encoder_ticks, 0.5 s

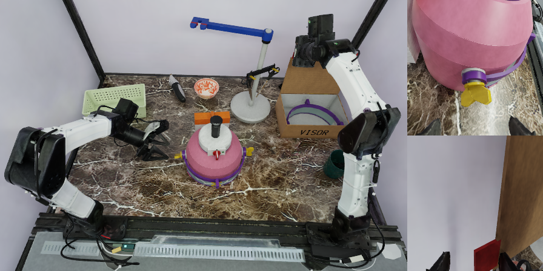R joints 17 125 134 -47 10 98, 583 -287 285, 80 2 -61, -61 1 -80, 48. L joints -16 88 52 -37 54 52, 241 184 119, -7 -82 -56, -96 -10 27, 65. Camera -198 36 863, 56 2 -83, 4 -100 0
2240,3466,3568,1519,2159,3167,48,1865,3051,2634,1622,2659,2635,65

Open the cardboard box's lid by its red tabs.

2235,3549,3692,1472,2157,3148,48,1865,3051,2634,1622,2659,2635,66
